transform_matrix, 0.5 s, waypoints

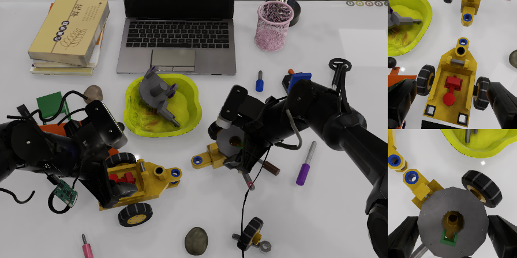R 410 -130 79, 23 41 -88, 90 -42 4, 74. L 334 92 129, 32 -45 -84, -87 -49 -6, 79. Camera 6 -37 726, 56 -1 -83, -1 -100 0
right matrix: 0.358 0.905 0.229 0.410 0.806 -0.424 0.413 -0.130 0.470 0.037 -0.882 0.079; gripper: 0.074
left matrix: 0.384 -0.867 0.317 0.334 -0.745 -0.494 -0.448 0.092 0.545 -0.064 -0.836 0.129; gripper: 0.079

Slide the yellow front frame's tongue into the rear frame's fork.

right matrix: 0.380 0.904 0.194 0.406 0.797 -0.426 0.428 -0.129 0.470 -0.008 -0.883 0.073; gripper: 0.032
left matrix: 0.308 -0.927 0.214 0.340 -0.781 -0.375 -0.499 0.076 0.543 -0.013 -0.840 0.112; gripper: 0.080
